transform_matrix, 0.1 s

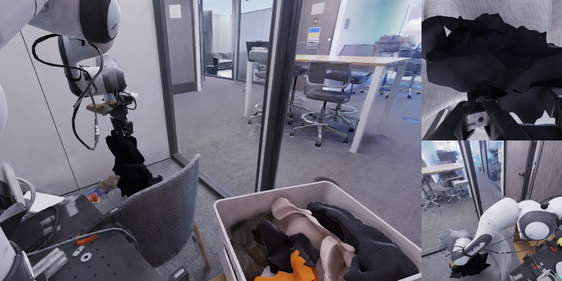R 447 588 174, 1 0 -100, -8 100 0, 54. Camera 96 -289 545, 65 63 -42, 68 -73 -3
matrix: -0.997 -0.079 0.005 0.447 -0.079 0.997 0.000 0.588 -0.005 0.000 -1.000 0.174; gripper: 0.054

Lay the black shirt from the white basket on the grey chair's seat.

matrix: -0.998 -0.057 0.001 0.415 -0.057 0.998 -0.002 0.578 -0.001 -0.002 -1.000 0.074; gripper: 0.015
